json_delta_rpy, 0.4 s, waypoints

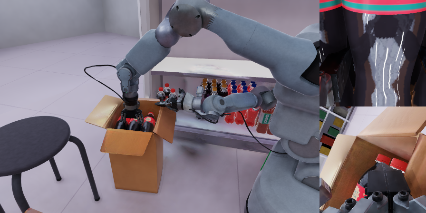R 565 174 274, 95 22 -23, -7 -57 -82, 0. L 567 342 196, -5 7 -100, -84 -54 1, 61. Camera 7 821 769, 55 -66 -51, -77 -64 0

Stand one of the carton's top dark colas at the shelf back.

{"right": {"position": {"x": -2.3, "y": -1.9, "z": -12.5}, "rotation": {"roll": -0.9, "pitch": 1.4, "yaw": 0.0}}, "left": {"position": {"x": 3.0, "y": -0.2, "z": -1.0}, "rotation": {"roll": 0.3, "pitch": -0.4, "yaw": -0.5}, "grip": 0.21}}
